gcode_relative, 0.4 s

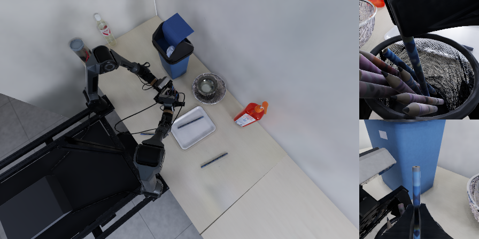R 383 54 143, 70 67 -22, 69 -72 0, 7. L 373 64 67, 23 -88 -41, -97 -26 0, 86. Camera 191 -265 911, 16 21 -97, 79 -61 0

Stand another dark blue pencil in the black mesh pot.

T1 G91 G1 X0.0 Y0.0 Z0.0 A0.0 B0.0 C0.0 S26.1
T2 G91 G1 X0.0 Y0.0 Z0.0 A0.0 B0.0 C0.0 S69.7
